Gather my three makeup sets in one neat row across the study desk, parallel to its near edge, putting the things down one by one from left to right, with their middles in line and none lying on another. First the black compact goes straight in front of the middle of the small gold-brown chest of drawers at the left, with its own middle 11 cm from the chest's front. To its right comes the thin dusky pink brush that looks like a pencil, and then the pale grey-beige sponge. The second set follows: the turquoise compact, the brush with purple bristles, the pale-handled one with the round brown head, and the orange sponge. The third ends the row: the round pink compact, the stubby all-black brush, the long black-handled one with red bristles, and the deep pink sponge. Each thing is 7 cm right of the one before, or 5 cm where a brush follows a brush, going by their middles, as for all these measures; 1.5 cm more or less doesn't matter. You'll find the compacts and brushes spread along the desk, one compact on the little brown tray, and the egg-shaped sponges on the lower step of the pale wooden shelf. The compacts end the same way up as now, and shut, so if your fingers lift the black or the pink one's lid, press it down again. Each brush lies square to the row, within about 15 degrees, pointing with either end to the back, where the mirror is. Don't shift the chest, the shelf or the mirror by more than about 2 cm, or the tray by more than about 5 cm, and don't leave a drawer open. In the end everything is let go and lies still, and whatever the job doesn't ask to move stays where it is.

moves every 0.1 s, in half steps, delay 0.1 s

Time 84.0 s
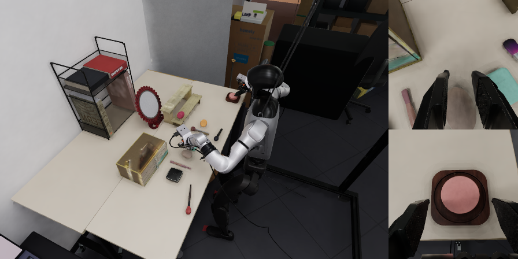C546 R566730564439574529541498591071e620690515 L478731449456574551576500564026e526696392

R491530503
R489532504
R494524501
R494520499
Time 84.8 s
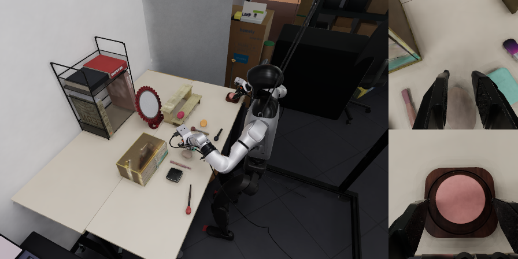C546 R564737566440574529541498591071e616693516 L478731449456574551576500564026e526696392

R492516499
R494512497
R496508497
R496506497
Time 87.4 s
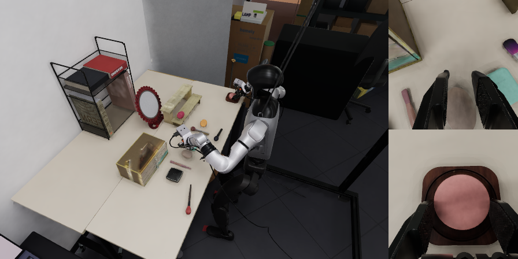C546 R563740566440575529541498591055e615694516 L478731449456574551576500564026e526696392

R475460482504494503490
R454460468505490505490
R437468451505484505490
R436478445504480503490
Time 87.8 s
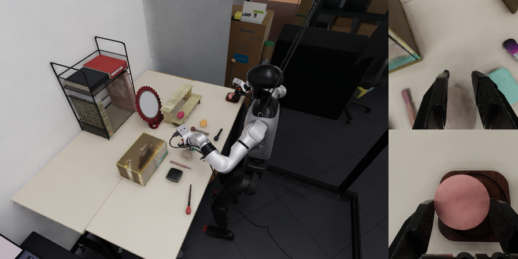C546 R560736561440576526538499592055e616693516 L478731449456574551576500564026e526696392

R445482455503482505490
R447490451502482502490
R442490448503480505490
R447492453503482505490
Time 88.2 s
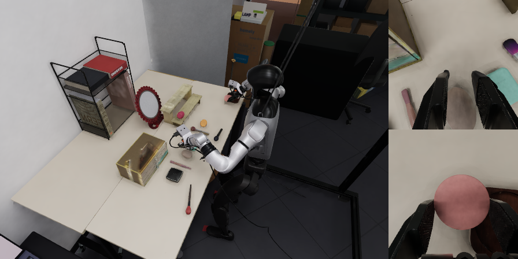C546 R551734552438576519528499596055e614694517 L478731449456574551576500564026e526696392

R449496451502482502490
R444498446502482502490
R449496451501482504490
R449500449501482504490
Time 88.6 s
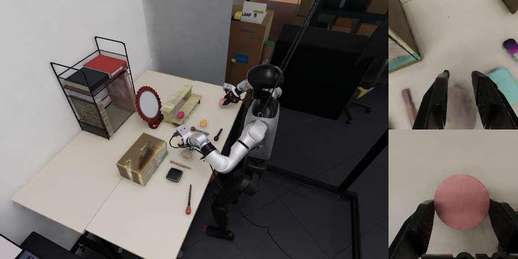C546 R542734543436576513518498598055e610696518 L478731449456574551576500564026e526696392

R444500446501480504490
R447498451501482504490
R451502450502482502490
R446504445502482502490
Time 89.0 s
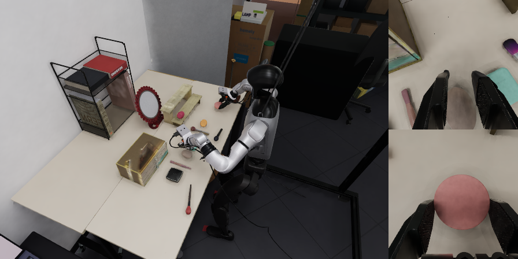C546 R534735535435575506507498600055e605698520 L478731449456574551576500564026e526696392

R449502449500484502490
R450504447500482502490
R451506450500482502490
R451506452501482504490
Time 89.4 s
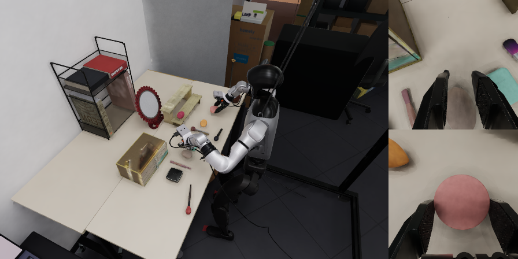C546 R526736525435576499497499600055e598701521 L478731449456574551576500564026e526696392

R461510463502488502490
R466508470504494503490
R469506477503496505490
R473502481503496505490
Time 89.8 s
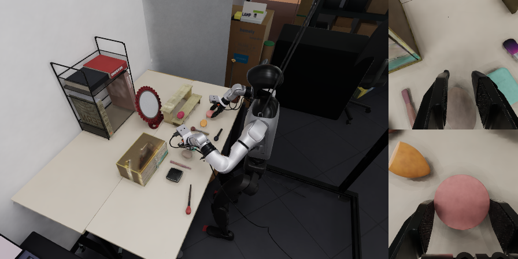C546 R520739518435576494490500600055e592703520 L478731449456574551576500564026e526696392

R475498490503498505490
R477498492501498506490
R484504497501498506490
R484504499503498507490
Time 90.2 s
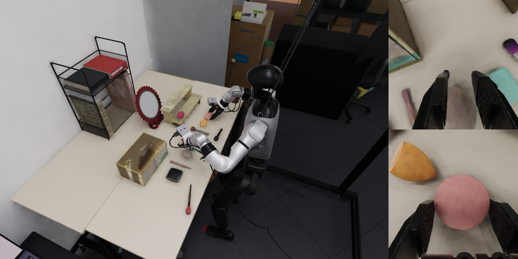C546 R519741516436577494489499599055e590705519 L478731449456574551576500564026e526696392

R484504497503500507490
R486504498501500506490
R488502498
R492500499
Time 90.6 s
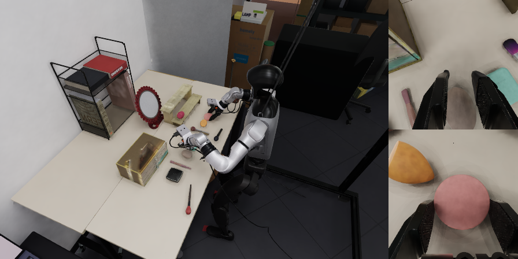C546 R517742516435575494489499599055e590706519 L478731449456574551576500564026e526696392

R496500499
R496500497
R496500497
R496500497
R496500497
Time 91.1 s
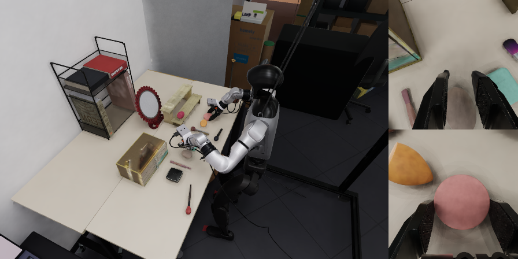C546 R517742516434575494489498599055e590706519 L478731449456574551576500564026e526696392

hold
hold
hold
hold
R500498500500500500516
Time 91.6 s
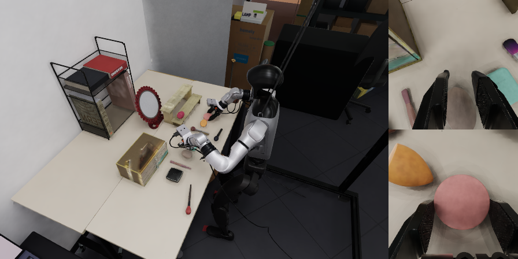C546 R517742516434575494489498599055e590706519 L478731449456574551576500564026e526696392

R500500500500500500516
R500498500500500500513
hold
hold
